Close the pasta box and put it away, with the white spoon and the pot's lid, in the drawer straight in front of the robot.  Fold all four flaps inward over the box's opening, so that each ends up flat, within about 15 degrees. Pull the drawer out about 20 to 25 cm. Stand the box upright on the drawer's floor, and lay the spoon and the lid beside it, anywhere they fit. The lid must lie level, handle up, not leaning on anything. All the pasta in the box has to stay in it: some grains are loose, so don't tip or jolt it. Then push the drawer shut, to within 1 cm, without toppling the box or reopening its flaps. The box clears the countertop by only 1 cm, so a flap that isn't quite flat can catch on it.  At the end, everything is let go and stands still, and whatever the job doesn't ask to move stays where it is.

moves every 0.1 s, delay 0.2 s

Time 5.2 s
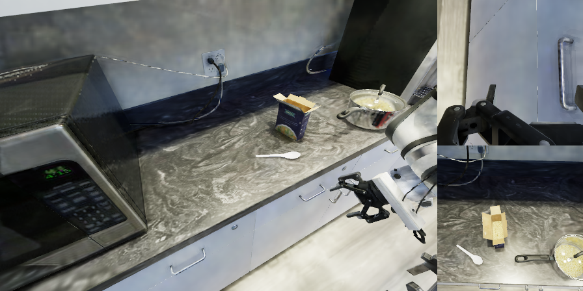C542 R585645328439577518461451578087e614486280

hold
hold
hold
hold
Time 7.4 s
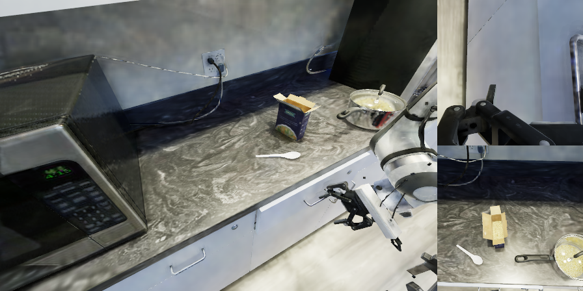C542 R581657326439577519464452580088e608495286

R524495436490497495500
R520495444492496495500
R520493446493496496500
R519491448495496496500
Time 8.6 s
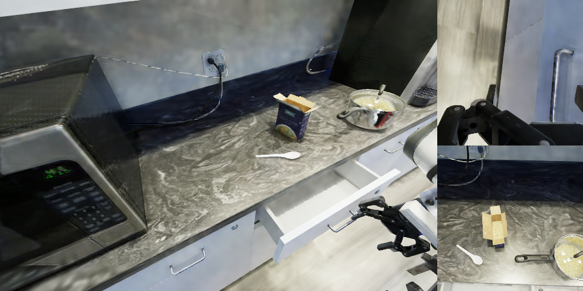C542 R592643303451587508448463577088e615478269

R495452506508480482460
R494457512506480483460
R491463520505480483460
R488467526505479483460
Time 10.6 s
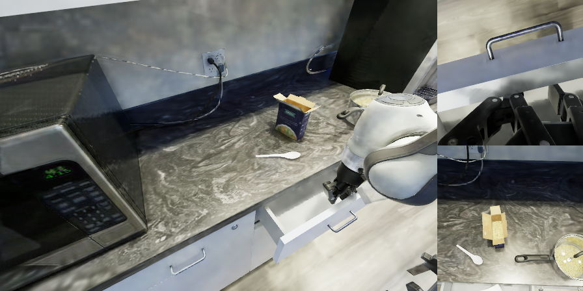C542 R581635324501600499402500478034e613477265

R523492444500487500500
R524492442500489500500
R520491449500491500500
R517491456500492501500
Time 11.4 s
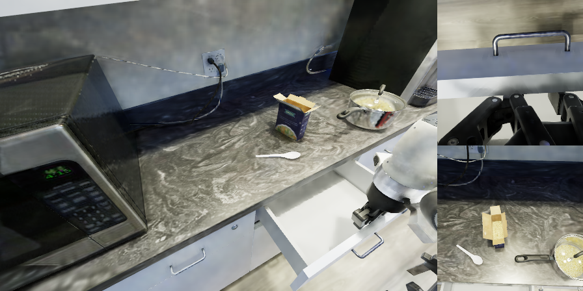C542 R591635304501600499407501462034e618472259

R504491480502495501500
R503491481502496501500
R503492482502496501500
R503492482501497501500
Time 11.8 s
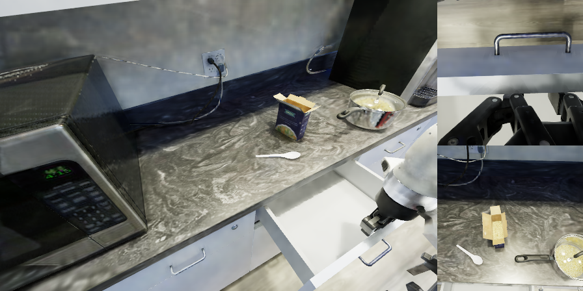C542 R593635301501600499409501460034e620471257

R502492483501497501500
R501492486501498501500
R500492488501498501500
R499492490502498501500
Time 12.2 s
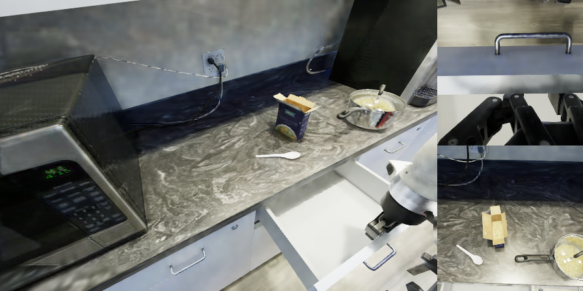C542 R594634298501600499409501458034e621470256

R498492491502498501500
R498492492502498501500
R498492492
R498492492
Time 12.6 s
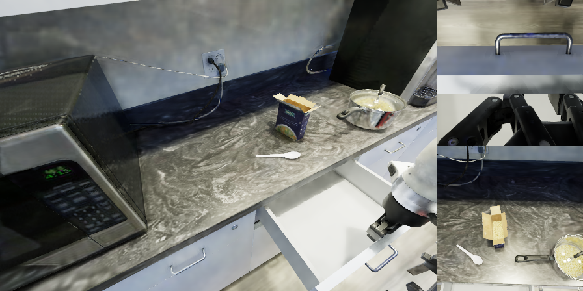C542 R595634298501600499409501458034e621470256

R498492492
R498492492
R498493492
R498495493
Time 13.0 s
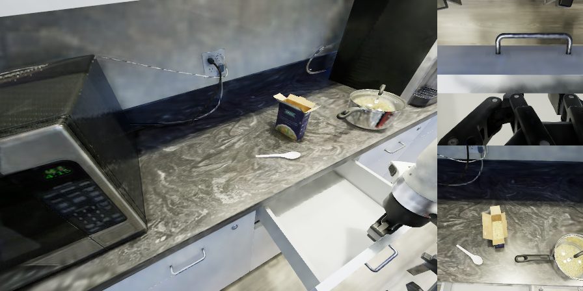C542 R594634297501600500410501457034e621470255

R499497494
R499498496
R498498497
R498498498
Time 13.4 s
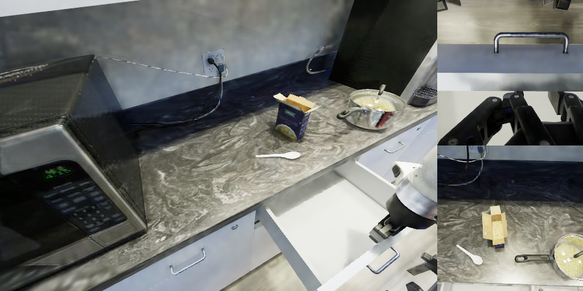C542 R594633296501600500410501457034e622469254

R498498498
R498498498
R498498498
R498498498
R498485498
R499472498
R499451499
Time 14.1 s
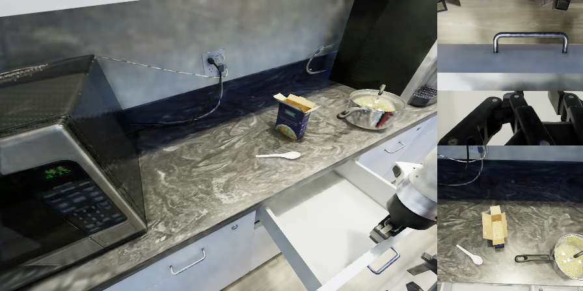C542 R594632296501600500410501457034e625468251

R500433499
R499419503
R498411506
R495410517503499503500
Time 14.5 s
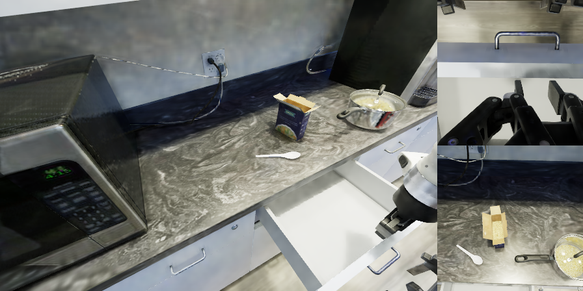C542 R594619296502600499410502457034e636465240

R492412528504498503500
R487422543505497503465
R484431554505496502465
R483449558504496501468
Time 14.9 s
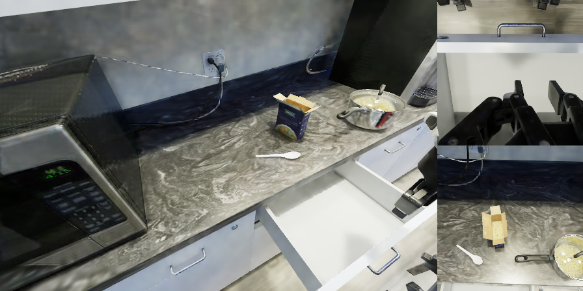C542 R592595300499600502410500457032e653465223

R483465558503496500478
R482476557502495499488
R485487546501495498500
R483491548501495498500
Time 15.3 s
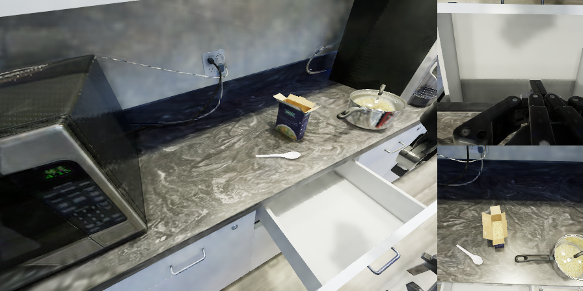C542 R588580313496600508410500455000e654466221

R481493550501495498500
R478492556502495499500
R480494549501496499500
R479495551501495500500
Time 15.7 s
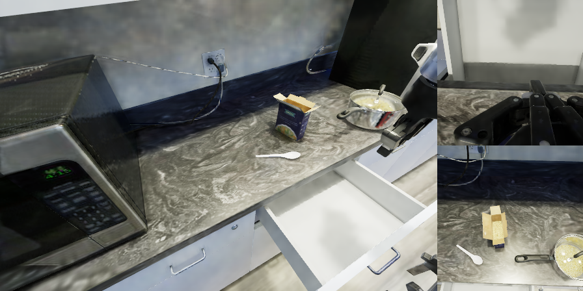C542 R585577322496599510411501454000e650464226

R477496553502495500500
R474495557502495501500
R476497550502496501500
R474498551502496502500
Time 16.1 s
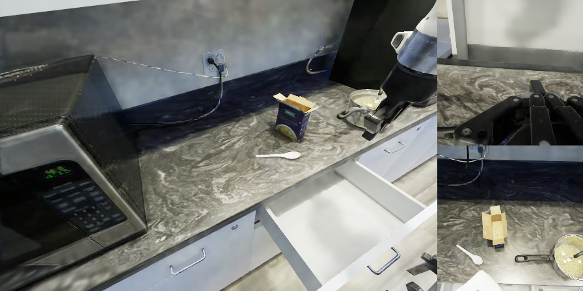C542 R582574335497599513413504452000e643464234

R473498553502495502500
R471496557502495502500
R474498550502495502500
R474499551502495502500
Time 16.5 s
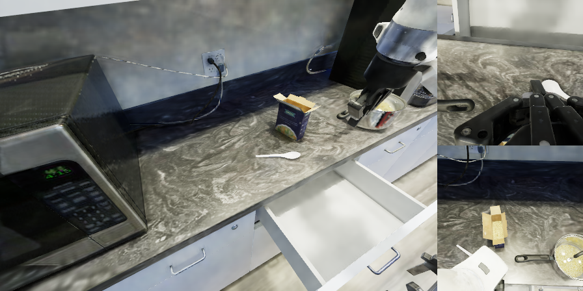C542 R578572345496599515413504450000e638464240

R473499553502495502500
R472498558503495502500
R474499550502496502500
R474500552502495501500
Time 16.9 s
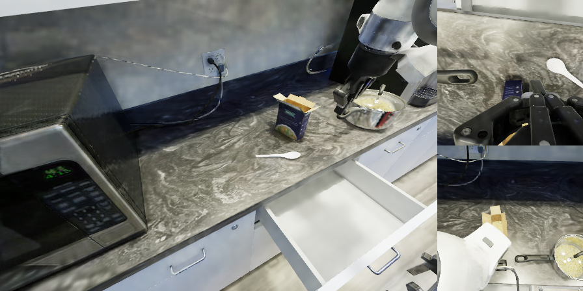C542 R573569358495598518415505448000e631466247

R474501553502495501500
R473500557503495501500
R477502549502495501500
R477503549501495501500
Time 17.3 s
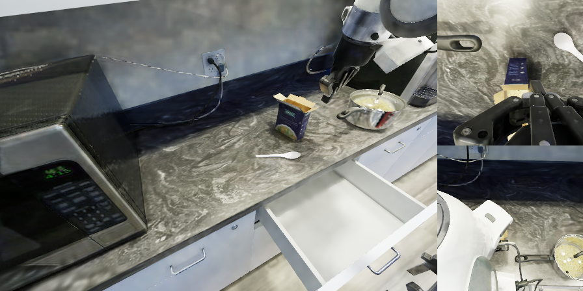C542 R568567369494597522415507447000e625468253

R478503547501495501500
R479503545501496501500
R480504541500496501500
R481506535499496501500
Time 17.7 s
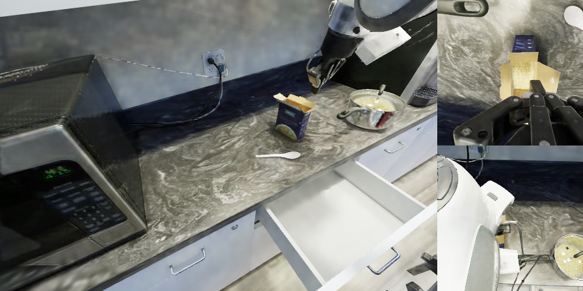C542 R565564380493596526416508446000e620472259

R482507530499496502500
R484508526499496502500
R485508523499496502500
R485509521499496501500
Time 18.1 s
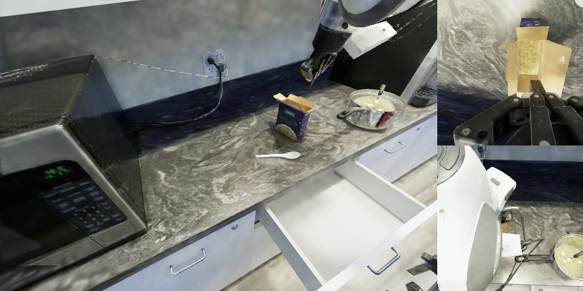C542 R563563386493596527417509446000e617474263

R485509520498496501500
R485509519498495501500
R485509518498495502500
R487510515498496502500
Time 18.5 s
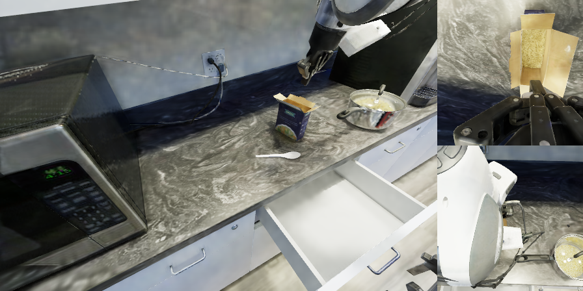C542 R562563390493596528417510445000e616476265

R488511512498496502500
R488511510498496502500
R488511508498496502500
R488511508498496502500
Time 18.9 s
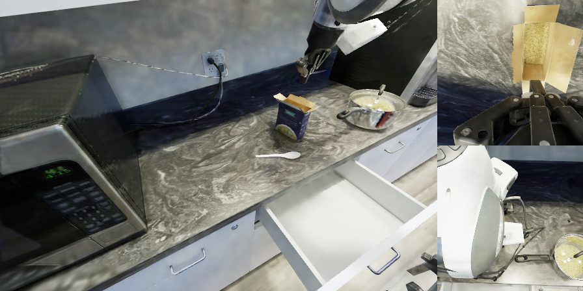C542 R561562392493596528417510445000e615477267

R488511508498496502500
R488511508498496502500
R488511508498497502500
R488511508498497502500
R490510508498497501500
R491509507498497501500
R492507506498497501500
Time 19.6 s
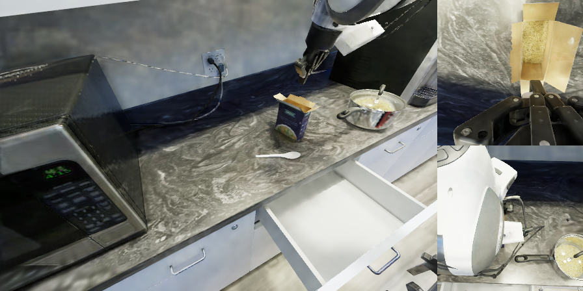C542 R560563392492596528418509444000e614477267

R492506505499497502500
R493506505499498502500
R493506505499498502500
R493506505499498501500
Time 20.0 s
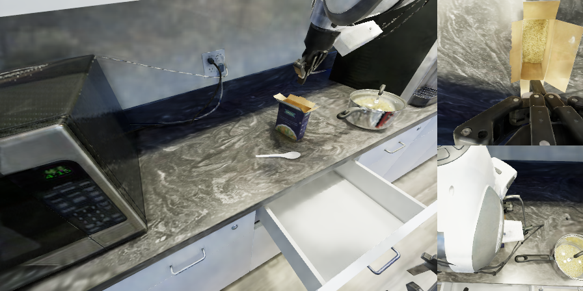C542 R560563393492596527418509444000e614478268

R493506504499498501500
R492506504499498501500
R493506504499498501500
R493506504499498501500
R493506505
R493506505
R493506505
R493507504499498501500
R493507504499498501500
R494506504
R495505504
R495504504
R496504504
R497503503
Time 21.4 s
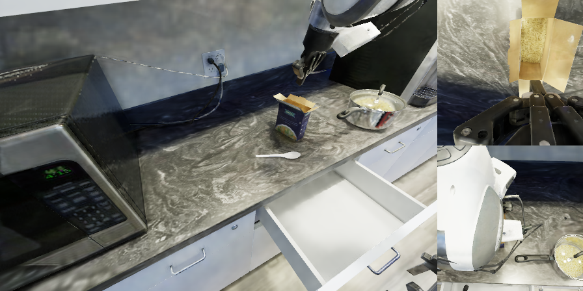C542 R559564393491596527418509443000e613478269

R498502502
R498501501
hold
hold
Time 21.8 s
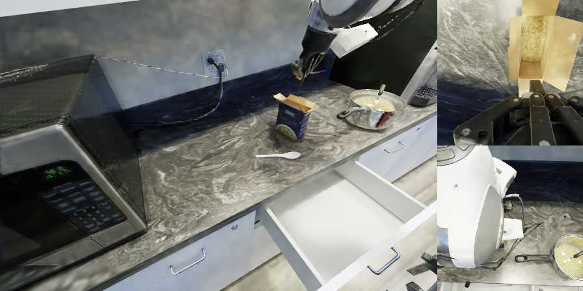C542 R559565394491596527418508443000e613479270

hold
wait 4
R492505511
R483510522500499501500
R478513529
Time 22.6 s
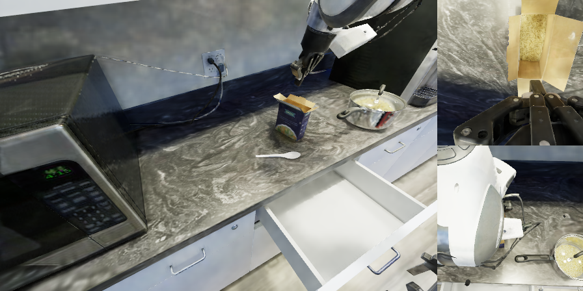C542 R558565394491596526419508442000e612480271

R475517536
R473519541
R473517540501499501500
R472517542
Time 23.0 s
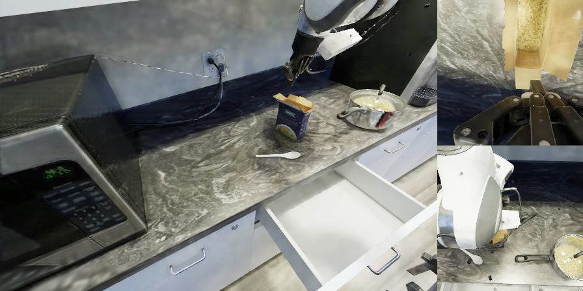C542 R552569401489596526419507442000e608487277

R471516543
R473514541
R477524534
R481534528
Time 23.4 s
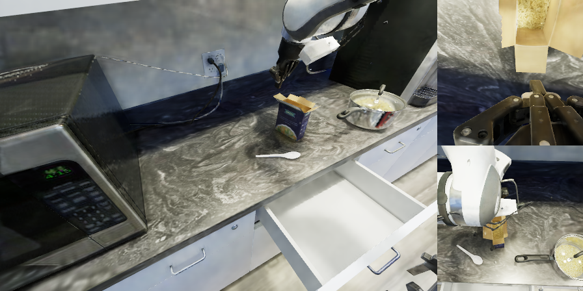C542 R544574411488596525420506441000e604499286

R487530519
R493530510
R497527503
R502516496
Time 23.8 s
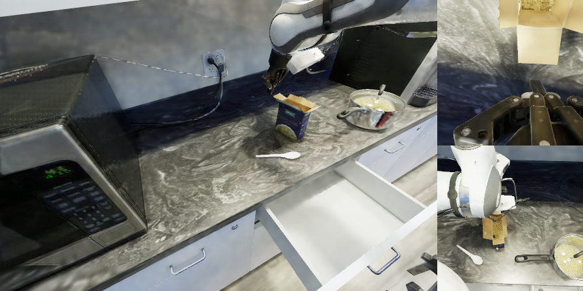C542 R541584417489596525420506440000e601509292

R507507489
R513493480
R518480470
R521470463
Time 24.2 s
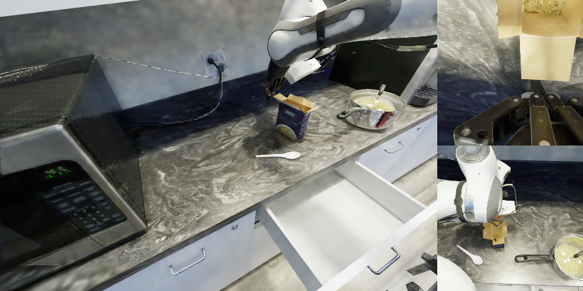C542 R542590417488596526419506441000e601509292

R523466457
R524475455
R525486455
R524501459
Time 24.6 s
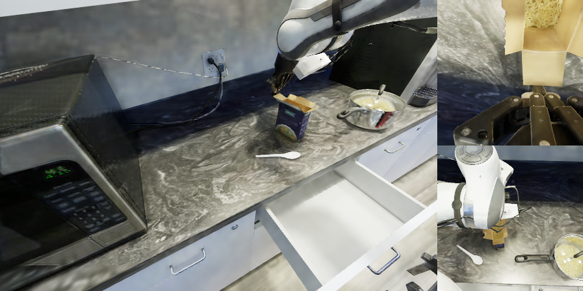C542 R546583412487596526419505441000e603501288

R523512463
R518518471
R514520478
R515491477
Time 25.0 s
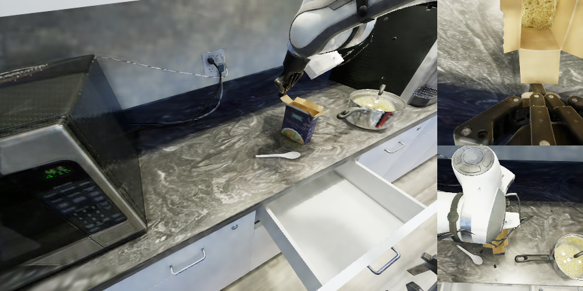C542 R551583404486596525419504441000e607492282

R517462475
R524457465
R532464454
R536480447
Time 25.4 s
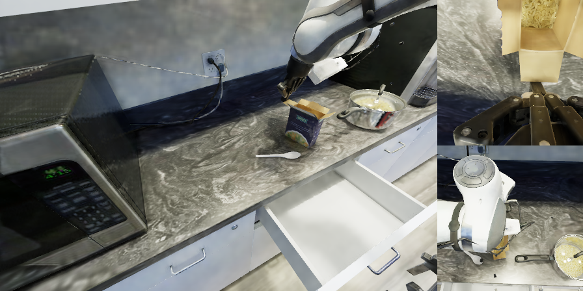C542 R552580401486596526419504441000e609488279

R538492443
R538497444
R536498447
R536497446
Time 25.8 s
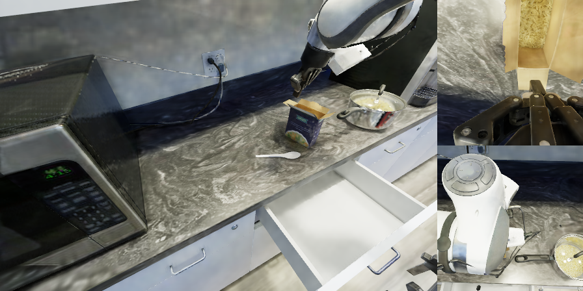C542 R561575390487596524419504441000e615478270

R535496446
R534495447
R528509455
R522523463
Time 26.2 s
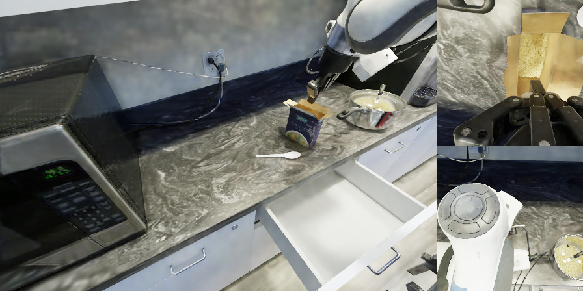C542 R569576378488596524420505441000e621472262

R513533476
R506536487
R495524504
R486514516
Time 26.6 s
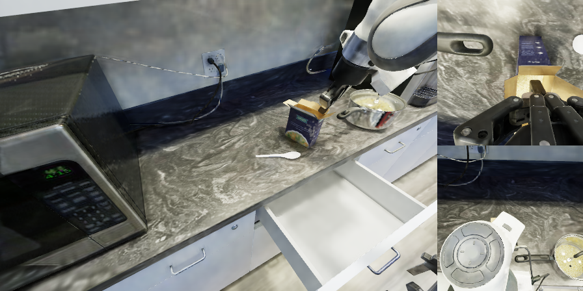C542 R574583371488596525419505441000e624470258

R486509517
R485505517
R486497515
R487489512
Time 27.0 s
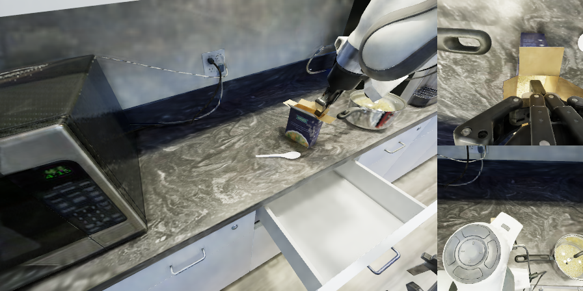C542 R571585375488596526420506440000e622472261

R483489516
R479491522
R477500525
R477508526
